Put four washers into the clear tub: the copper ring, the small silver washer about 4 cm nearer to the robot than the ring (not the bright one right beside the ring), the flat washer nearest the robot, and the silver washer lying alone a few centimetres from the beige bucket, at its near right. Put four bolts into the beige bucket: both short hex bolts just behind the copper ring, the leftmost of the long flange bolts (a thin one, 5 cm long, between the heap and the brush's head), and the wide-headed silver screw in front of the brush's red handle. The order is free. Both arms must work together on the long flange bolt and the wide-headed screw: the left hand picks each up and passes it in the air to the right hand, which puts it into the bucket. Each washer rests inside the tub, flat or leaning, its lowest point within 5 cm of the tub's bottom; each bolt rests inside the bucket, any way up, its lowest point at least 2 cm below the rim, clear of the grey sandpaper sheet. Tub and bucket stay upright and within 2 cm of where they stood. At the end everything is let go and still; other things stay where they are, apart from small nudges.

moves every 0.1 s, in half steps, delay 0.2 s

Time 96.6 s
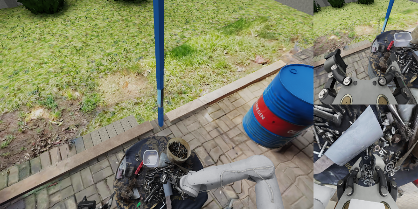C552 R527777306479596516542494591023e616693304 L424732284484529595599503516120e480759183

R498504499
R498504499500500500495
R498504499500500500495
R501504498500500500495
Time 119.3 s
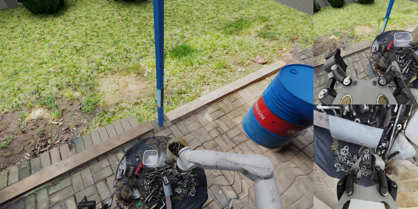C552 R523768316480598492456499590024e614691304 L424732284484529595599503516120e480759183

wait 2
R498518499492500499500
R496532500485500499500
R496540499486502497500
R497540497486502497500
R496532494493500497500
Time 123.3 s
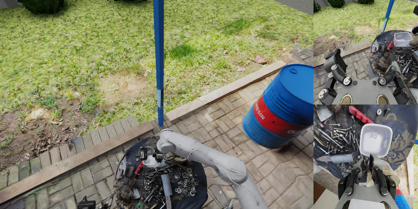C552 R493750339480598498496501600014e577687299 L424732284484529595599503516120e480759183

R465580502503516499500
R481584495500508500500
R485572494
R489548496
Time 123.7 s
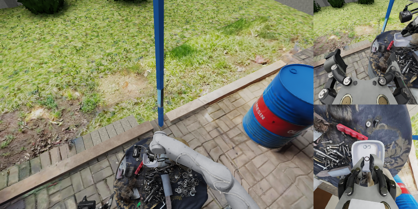C552 R486763342480598503508499600014e565693293 L424732284484529595599503516120e480759183

R489532494
R491512497
R493502495
R494496498
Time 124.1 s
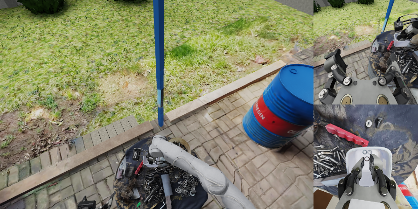C552 R485771342481598502508499600014e562697291 L424732284484529595599503516120e480759183

R494494498
R496494500
R496494500
R496496499
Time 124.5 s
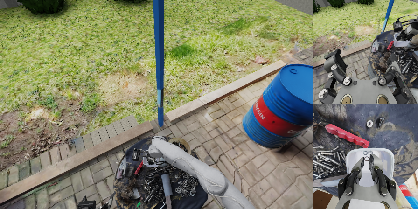C552 R485771341480598502508499600014e562698291 L424732284484529595599503516120e480759183

R494496498
R498496499
hold
hold
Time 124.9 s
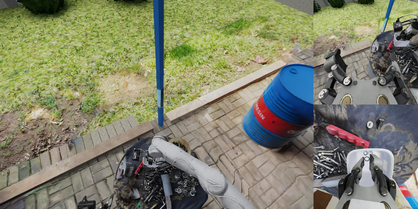C552 R485770341480598502507499600014e562698291 L424732284484529595599503516120e480759183

hold
hold
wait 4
R500500500500502500514
R500500500500502500509
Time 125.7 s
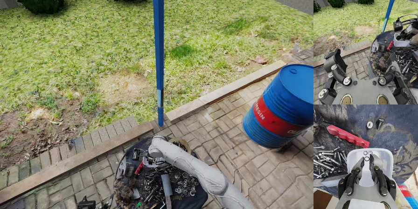C552 R485770341480598502507499600014e562698291 L424732284484529595599503516120e480759183

R500500500500500500505
hold
hold
hold
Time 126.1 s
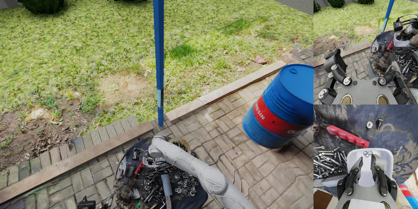C552 R485770341480598502508499600023e562697291 L424732284484529595599503516120e480758183

R501484498 L512508502491500501460
R503466499 L524516505485500501460
R508428501500500513500 L555530514469502503460
R512402502500498523500 L575546517454504504460
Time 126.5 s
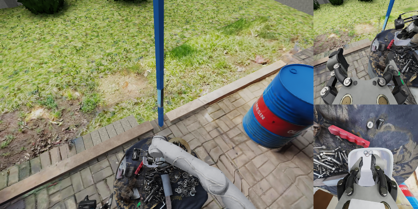C552 R485767341480598502508499600023e567695294 L426734284484534593599504516090e478758183

R523384502500496545500 L602554525442506506460e426482522
R528380493500496562500 L611562528436506506460e328432502
R555402467498496568500 L617566529433510509464
R570422445498498568500e709546507 L607578523429510514477
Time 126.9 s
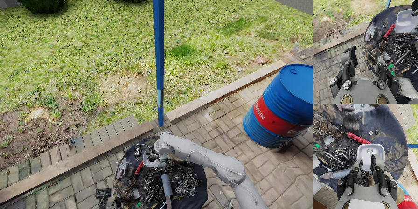C552 R485746339452587501505502600023e590690301 L444744288485567573599508513036e463751188

R582452424496496567500e698572478 L591584514426506515490e329264644
R584468416495496566500 L583590512422500516500e404268684
R583482415493496559500 L559590507425496517500e456292682
R577484420494496555500 L539586504428492520500e497322674
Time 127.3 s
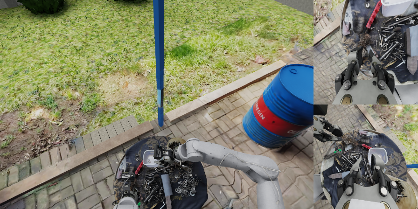C552 R498732325415553498500503600023e626697301 L466754293490588547599512499014e435725202

R562494431496498545500 L509568505447492521500e516370630
R548506441496498535500 L492546510470494519500e521420582
R522516459497498520500 L488516510492498510500
R502526477497500509500 L499504504
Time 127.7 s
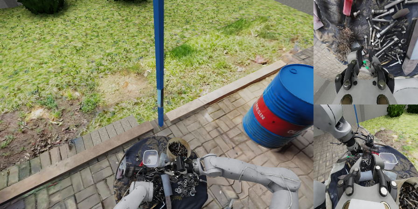C552 R509727311402520495496504600023e645705291 L473766294481597516598519497014e432705223

R497516490e500520496
R498510493e499514497 Le499484504
R499502497 Le499484504
R499504497 L496498500
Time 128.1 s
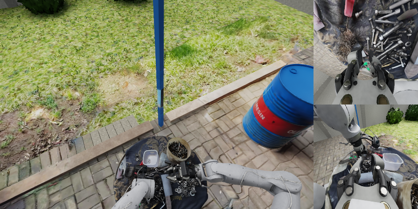C552 R509730309401516495496505600023e647707289 L473767295481597515598519496014e433702226

R499502497
R499502497
hold
hold
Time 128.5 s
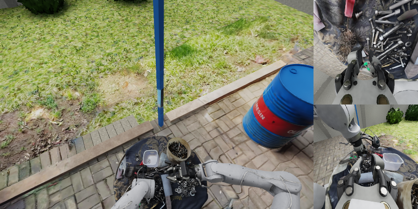C552 R509731309401516495496505600023e647708289 L472767295481597515598520497014e433700226

hold
hold
hold
L501516503500498496500
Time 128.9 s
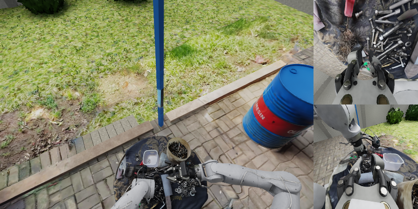C552 R509731308401516495496505600023e647708289 L472767295481597515598520497014e433701226

L502532505499496491500
L501542503497494490500
L501540503499494491500e499502497
L504532501500498494500e499492502
L496522500
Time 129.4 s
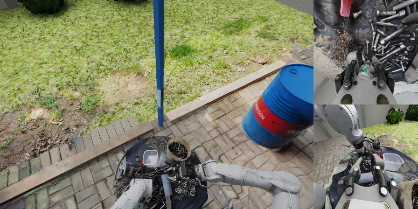C552 R509731308401516495496505600023e647708289 L473774296487598515599513500014e433703226

L496512500
L500506500
L503504499498500499495
L503502499498500499495
